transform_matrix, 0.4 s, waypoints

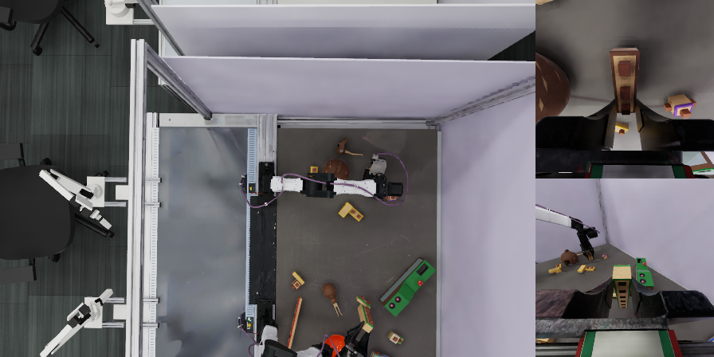R 398 -245 259, 60 78 17, 80 -60 -3, 31. L 446 301 34, 5 24 -97, 99 -16 1, 31. Camera 56 289 2009, -3 2 -100, 100 1 -3
right matrix: -0.078 0.798 0.597 0.398 -0.152 -0.601 0.784 -0.245 0.985 -0.030 0.169 0.259; gripper: 0.031
left matrix: 0.158 0.986 0.047 0.446 0.956 -0.164 0.243 0.301 0.247 0.006 -0.969 0.034; gripper: 0.031

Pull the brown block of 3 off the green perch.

right matrix: -0.079 0.798 0.598 0.398 -0.153 -0.602 0.784 -0.245 0.985 -0.029 0.170 0.259; gripper: 0.000
left matrix: 0.163 0.986 0.033 0.442 0.954 -0.166 0.250 0.300 0.252 -0.009 -0.968 0.012; gripper: 0.000
